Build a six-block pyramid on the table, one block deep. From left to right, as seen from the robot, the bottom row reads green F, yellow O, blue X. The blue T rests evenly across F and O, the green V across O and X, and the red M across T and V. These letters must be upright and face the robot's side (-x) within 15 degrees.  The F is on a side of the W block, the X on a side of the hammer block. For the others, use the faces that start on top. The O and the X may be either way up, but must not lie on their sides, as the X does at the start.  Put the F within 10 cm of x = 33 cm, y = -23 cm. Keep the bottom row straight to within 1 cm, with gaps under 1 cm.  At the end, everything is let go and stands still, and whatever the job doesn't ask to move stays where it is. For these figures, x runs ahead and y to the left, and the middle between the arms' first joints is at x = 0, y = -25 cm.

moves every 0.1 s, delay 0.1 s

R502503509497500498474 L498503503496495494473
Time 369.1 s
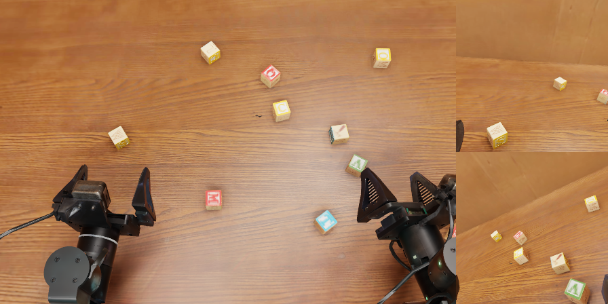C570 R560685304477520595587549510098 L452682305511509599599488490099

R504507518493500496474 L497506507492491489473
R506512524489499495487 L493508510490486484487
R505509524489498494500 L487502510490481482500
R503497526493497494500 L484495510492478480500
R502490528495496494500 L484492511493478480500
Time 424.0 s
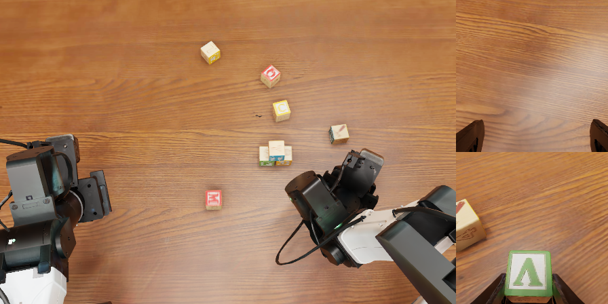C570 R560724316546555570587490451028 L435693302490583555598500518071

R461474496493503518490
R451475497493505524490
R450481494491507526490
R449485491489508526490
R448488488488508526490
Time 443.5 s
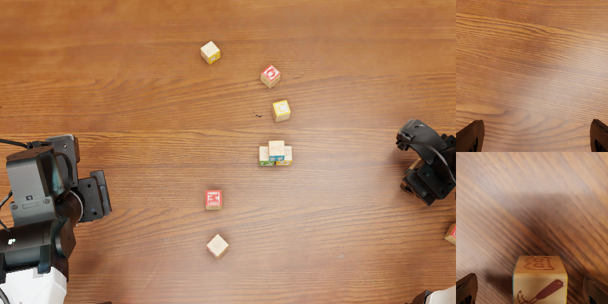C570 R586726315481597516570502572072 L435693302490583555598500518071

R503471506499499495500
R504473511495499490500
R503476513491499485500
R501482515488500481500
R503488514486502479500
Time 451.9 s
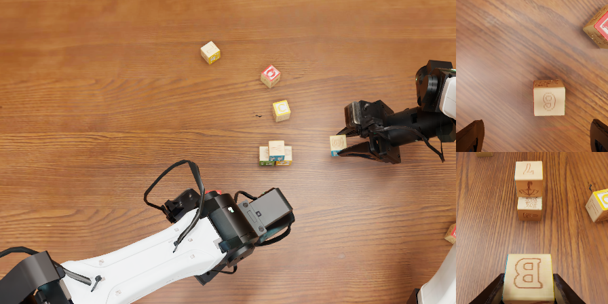C570 R547715327422562498498501600029 L489712279485598512572503570071

R493499500500500505490 L510502498499497498500
R493497501500500505490 L507501499499498498500
R493495501500500505490 L505500500
R493495501500501505490 L505500501
R493494502501501505490 L504500501
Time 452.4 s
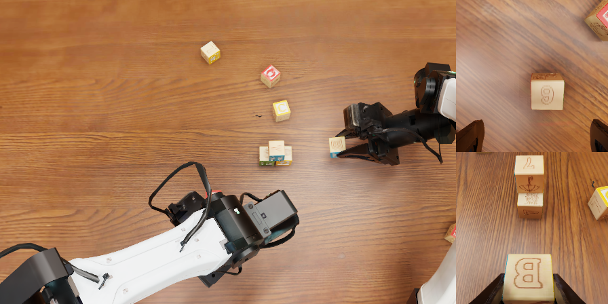C570 R547716326422562498498501600029 L490712278486598510571503571071

R493494501500501505490 L504500501
R494494501500500504490 L503500501
R495496500 L502500500
R497498501
R498499501
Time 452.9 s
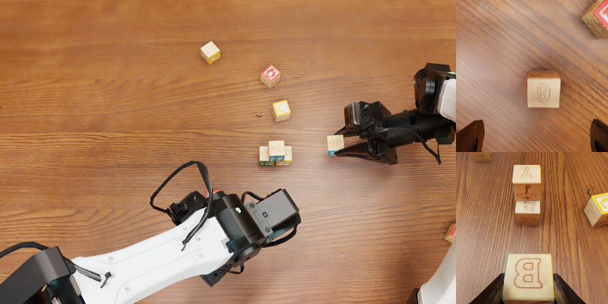C570 R546715327419559499499500600029 L491712278487599510570502571071

hold
hold
hold
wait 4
R492504500500500505490
R484509498500500510490
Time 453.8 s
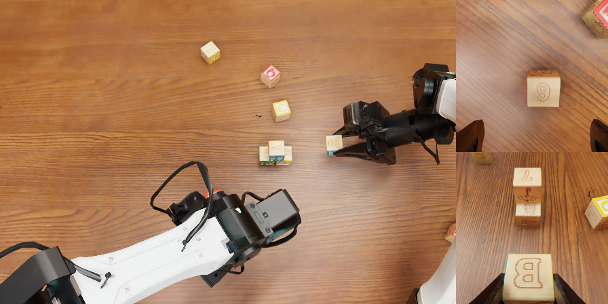C570 R544716327418557499498499600029 L491712278487599510570502571071

R478513495499500515490
R476515490497501518490
R477510491497501514490
R479504492497501509490
R482499494497501505490
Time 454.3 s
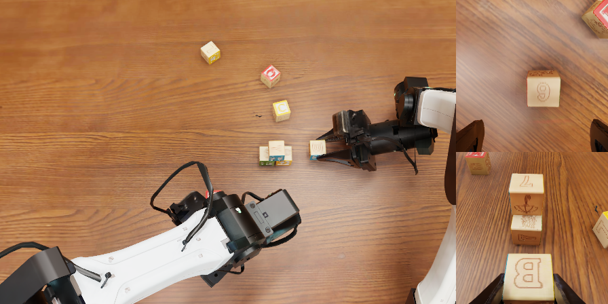C570 R536722327411545499497496600029 L491712278487599510570502571071

R485500494495502503490
R489500494494502502490
R492500494494502502490
R494500495496502501490 L499509505
R495501495496502501490 L499516509
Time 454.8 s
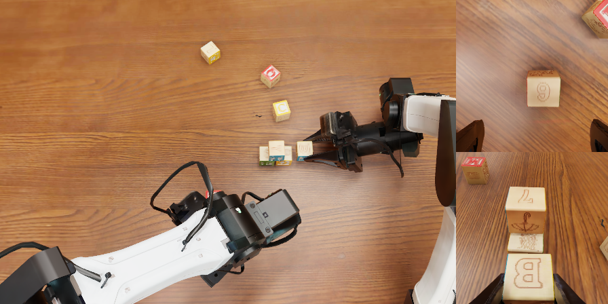C570 R532723327410544499497497600029 L493713279489599512570500572071

R497500494496502501490 L495518507
R498501494496502501490 L489519503498500504500
R499502494497501501490 L486520499498500504500
R499502495497501501490 L486520498498500504500
R500502495497501501490 L486517498498500504500
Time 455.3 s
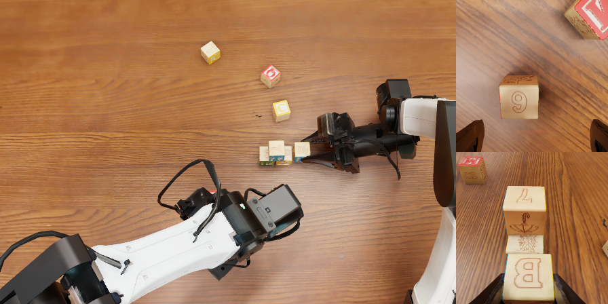C570 R531723327410544499498498600029 L494719282490599512570499572071

R500503495497501501490 L487513498498500504500
R500504494497501501490 L487513498498501504500
R500505494497501501490 L487514497498501504500
R500506494497501501490 L486515497498500504500
R500506494496501501490 L486514497498500504500
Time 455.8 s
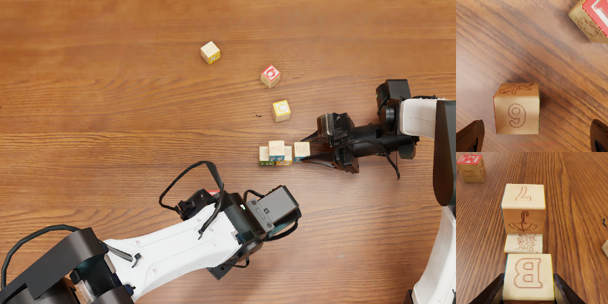C570 R531724327410543499498497600029 L494722282489599512570499572071

R500505493496501501490 L487511497499500504500
R500503494497501501490 L487508497499500503500
R500502494497501501490 L487506497499500503500
R500502494497501501490 L487505497499500503500
R500501494497501501490 L488505497499500503500
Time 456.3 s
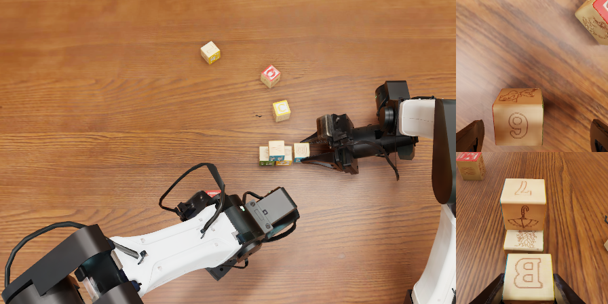C570 R531725326410543499498498600029 L493723282489599511570500572071

R500501496 L488505497499500503500
R500500498 L491503499
L495501500
L497500501
hold
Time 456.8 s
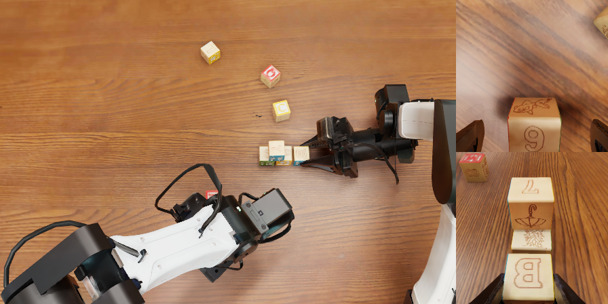C570 R531726325410543499499500600029 L491725281487599510570502572071

hold
hold
hold
hold
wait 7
R500499500500500500540 L500500500500500500460
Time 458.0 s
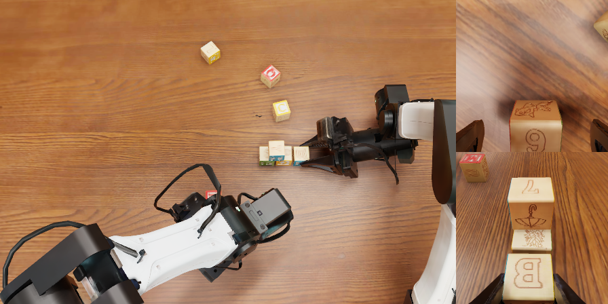C570 R531726325410543499499500600037 L490725281487599511570502572061

R500500500500500500540 L501499500500500500460
R500500500500500500527 L501500500500500500465
R500500500500500500505 L501500500500500500483
L500500500500500500486
L501500500500500500487
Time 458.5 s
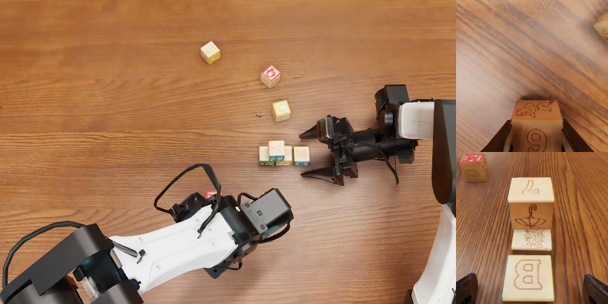C570 R531726325410543499499500600072 L490724281487599511570502572030

L500500500500500500487
hold
R504495501 L501491500
R508491502 L500482500
R511485503 L505476505500508499490
R514478508505500500500 L512474513501515497490
R516476512506506498500 L514477517501522498490
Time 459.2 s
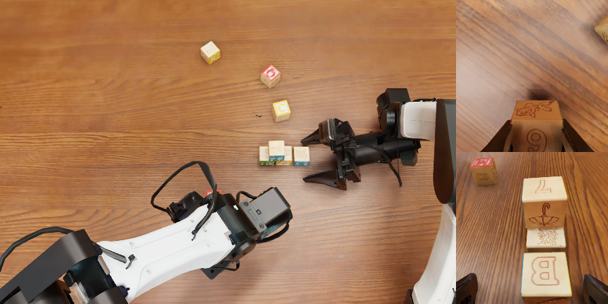C570 R533724322409542495499508600072 L490719282487599511573502568030

R516474512507510497500 L512479517500526499490
R517475506502515495500 L512480518500528499490
R517481499495517495500 L512480519500529499490
R518485496491519494500 L513480519500530499490
R518487496490520494500 L514481518500530499490
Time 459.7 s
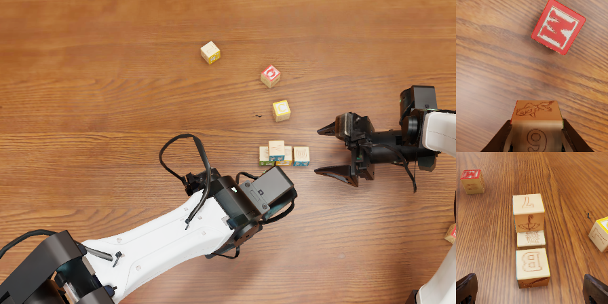C570 R538716324412545513515501599072 L494713289491599514591502542030

R519488497490520494500 L514482518500531499490
R520489497490521494500 L514483517499531500490
R521490497491521494500 L514484517499531500490
R521490497491521494500 L515486517498531500490
R521490497492521494500 L515489517497531500490
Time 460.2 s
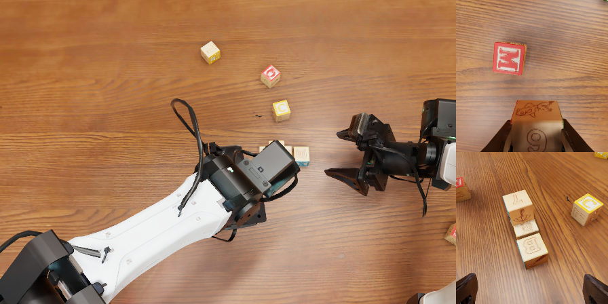C570 R544711321419551529538508592072 L498706296498598519600501508030

R521491497492522494500 L515491516497531501490
R522492497492522494500 L515491516497531501490
R523492497492522494500 L516491516497531500490
R523492497493522494500 L516491517497531500490
R523493496493522494500 L516491517497531500490
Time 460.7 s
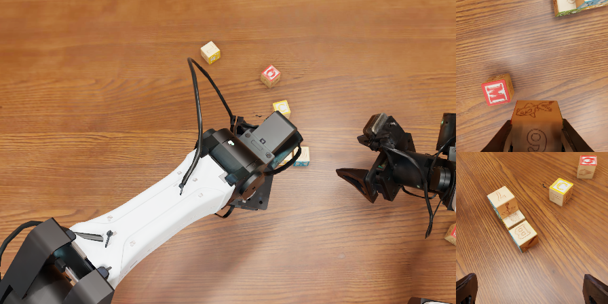C570 R551706318431558544560511580072 L502701304503598518596502474030

R524494495492522494500 L517492517497531500490
R524495494492523494500 L517492518498531499490
R525495495492523494500 L517493517498531499490
R525495494492523494500 L517493517497531499490
R525495494493523494500 L518494518497532499490
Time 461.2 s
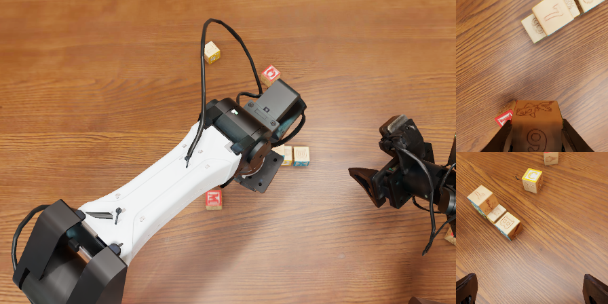C570 R557702315446565554578513562072 L506697312507599516581504442030

R524495493493522493500 L518495518497532498490
R525495493493522493500 L518495518497531498490
R526495494493523493500 L518495518497531498490
R526493495495523493500 L519496518498531498490
R527491495495523492500 L519497518498531498490
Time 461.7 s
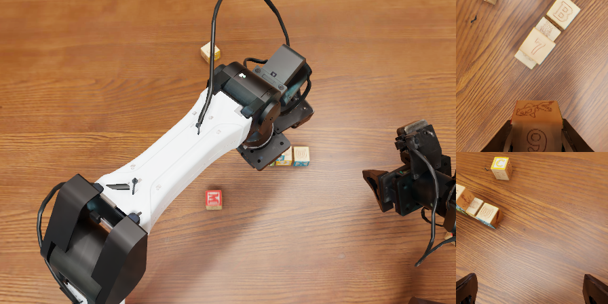C570 R565700310466573560592512537072 L511694321511599510553503415030

R527490495495523492500 L519498518498531498490
R527488497496523492500 L519499519498531497490
R527483499498522492500 L519501519497531497490
R527480500499522491500 L518503519497531497490
R521481503500516492500 L515504513498523497490
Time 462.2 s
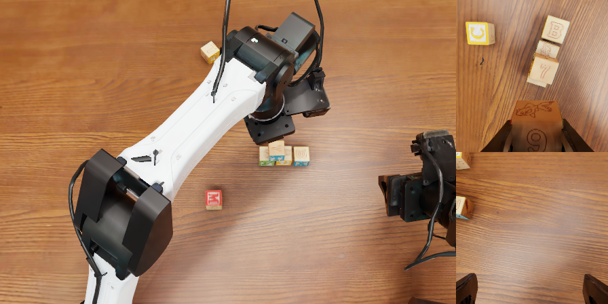C570 R572699306485580558599509513072 L516693329513599505520502402030

R521481503501516493500 L514509509498519497490
R521482502500515493500 L512512506497516497490
R520482501501515493500 L512514506497514497490
R518481503502513493500 L509516503496509497490
R516482502502511493500 L507514501496506497490
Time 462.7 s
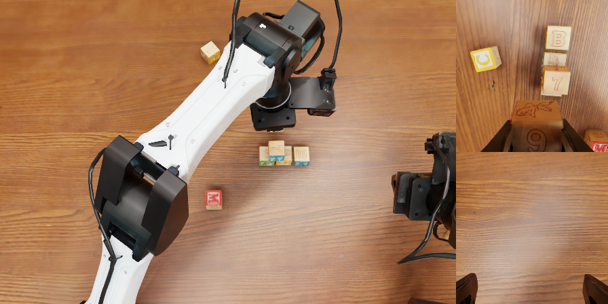C570 R576698304496583556600506499072 L518695331513599503504502400030

R515482503502510494500 L507513500497503497490
R515482503502510494500 L507515499497502497490
R515482503502510494500 L505519497496501498490
R513483503502508494500 L504517495495501498490
R511484504503506495500 L504512496495501498490
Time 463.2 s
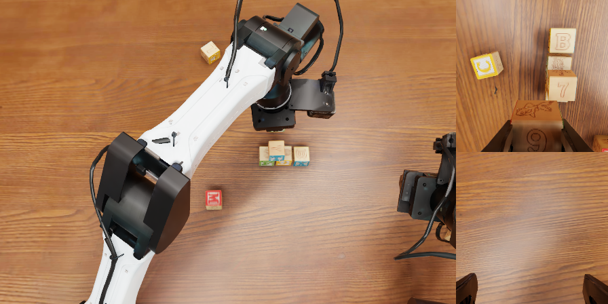C570 R579697303503584554599503489072 L518698332514599504503503400030

R509484505503504495500 L505509496495501498490
R507485505503503495500 L505509496496501498490
R507485505503503496500 L505509497496501498490
R506485505503502496500 L505509496496501498490
R505488505503502497500 L504508497496501498490
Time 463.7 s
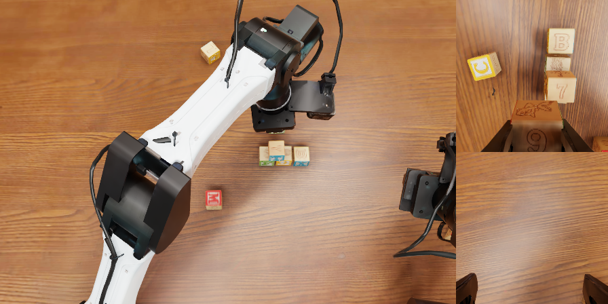C570 R580695304506583555599502487072 L519699332515599503502502400030

R504493502502501497500 L503507498497501499490
R502497501 L501505499
R501498500
hold
hold
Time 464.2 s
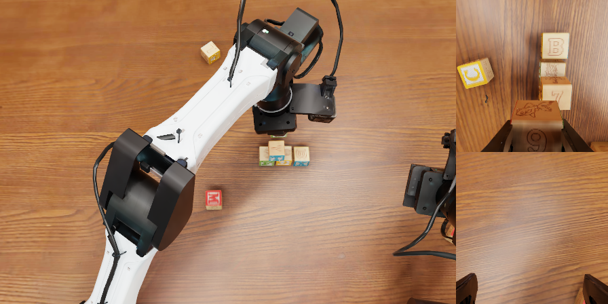C570 R581693304509582556599499486072 L520701331516599500501499400030

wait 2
L511502491
L523504482
L520503483
L525504479
L526506479
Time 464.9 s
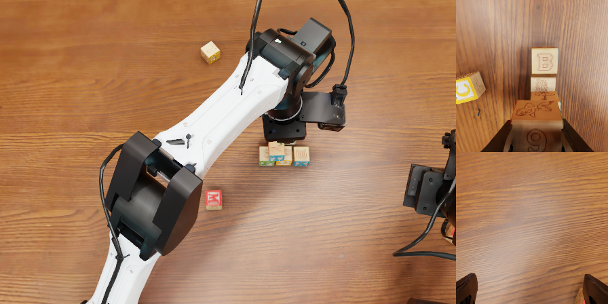C570 R581693304509582556599499486072 L525702327517599499499499400030

L527512478
L528518476
L518525482500498502490
L508529489499497503490
L493522501499497504490
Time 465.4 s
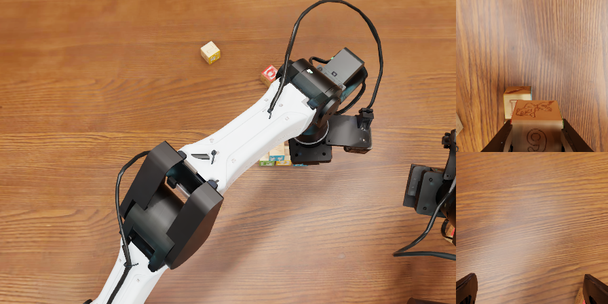C570 R581693304509582556599499486072 L535709320519598499499500400030

L485513510500497503490
L487505511501497502490
L486503513501498502490
L488502511
L489503509
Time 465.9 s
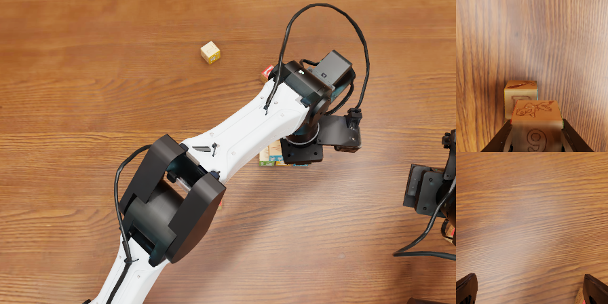C570 R581693304509582556599499486072 L531712323518598499502498400030

L490504508
L492504506
L493505505
L495505503
L496504502
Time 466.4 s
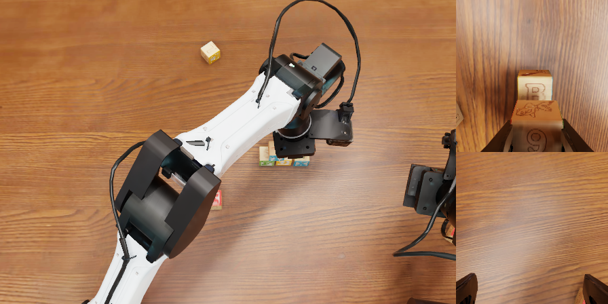C570 R581693304509582556599499486072 L528713325517598499502499400030

L498503501
L498503500
L498506500
L498509501
L498509500
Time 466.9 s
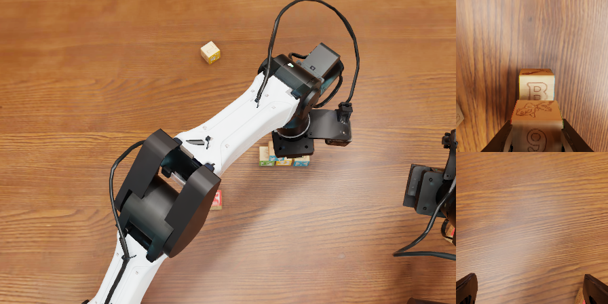C570 R581693304509582556599499486072 L528714326518598499502499400030

L498510500
L498510500
L498508500
L497506500
L498504500
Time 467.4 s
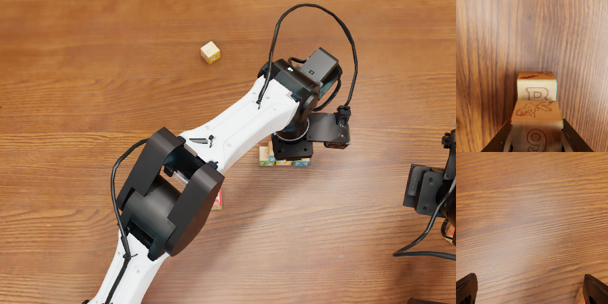C570 R581693304509582556599499486072 L528717325517598499502498400030

L498503501
L498502501
L498503500
L498502500
L498502500
L498502500
L498502500
L499502499
L499502499
L499502499
L499502499
L499502499500500501540
L499502499500500501540
L501500500500500500526
L504495501
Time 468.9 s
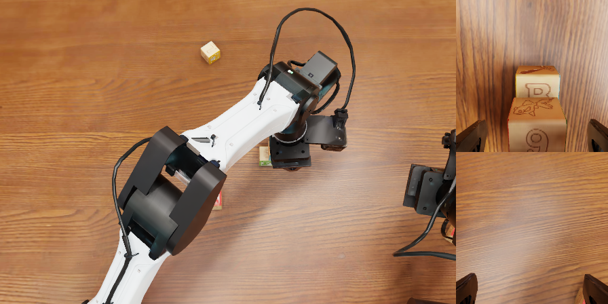C570 R581693304509582556599499486072 L527719325514599499502499400069

L504493501
L504493501
L504493501
L504494501
L503486501
L502479501
L499468500501500499500
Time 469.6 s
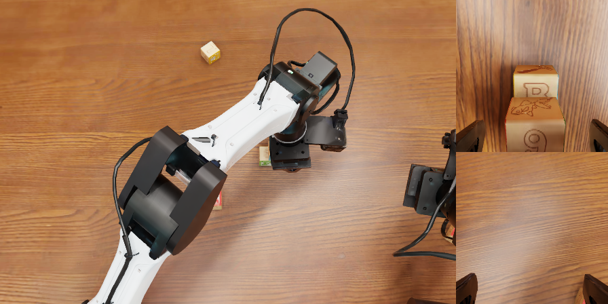C570 R581693304509582556599499486072 L526718324513599497502497400070

L496460500502500499500
L488458496504500501500
L481456492505500502500
L472462489506500505500
L464473484504500507500
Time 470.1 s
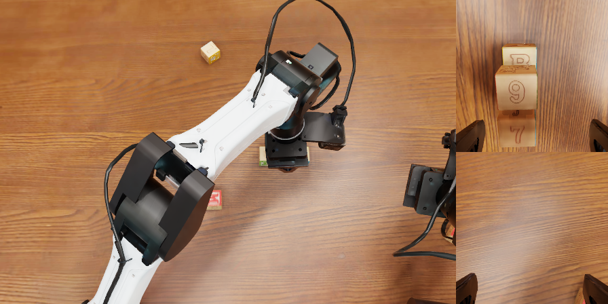C570 R581693304509582556599499486072 L522706321510599498502497400070

L459488480503500509500
L457495480502500510500
L457499480502500510500
L458500482503500510500
L471498490504500507500
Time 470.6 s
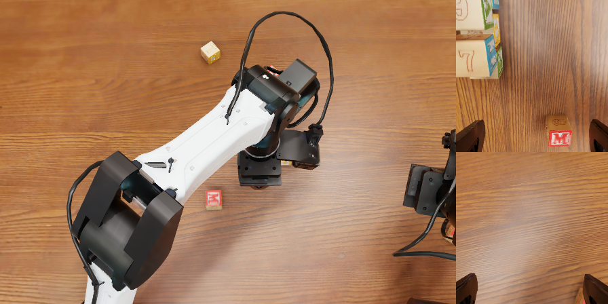C570 R581693304509582556599499486072 L507706311498600495502495400070

L474500493504501506500
L475502493504501506500
L473503490503500506500
L481500496504500504500
L484500498504500503500
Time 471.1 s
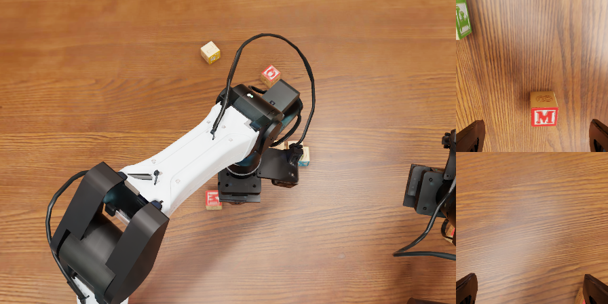C570 R581693304509582556599499486072 L499709306491599496502496400070

L485501498504500503500
L484502497503500504500
L485501498503500504500
L487500499503500503500
L487499499503500503500
